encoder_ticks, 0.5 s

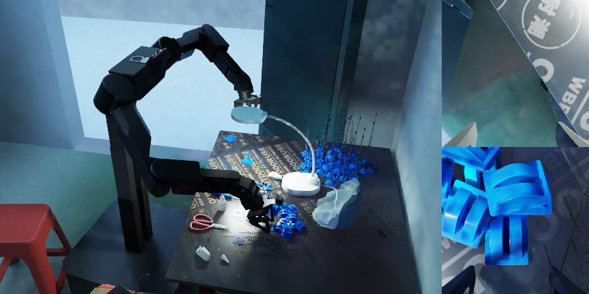R joints -58 32 77 -66 -76 -30 40, 617 -243 18, 54 2 -84, 4 -100 1, 56. L joints 44 -79 -72 110 75 7 -52, 338 385 73, 25 -11 -96, -42 -91 0, 59. Camera 880 -1461 1204, -29 77 -56, 94 35 0
1387,2408,2923,1301,1187,1701,2508,56,2552,1147,1228,3298,2900,2129,1459,59

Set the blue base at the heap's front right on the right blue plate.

1382,2397,2924,1319,1188,1718,2509,47,2552,1147,1228,3298,2900,2129,1459,60
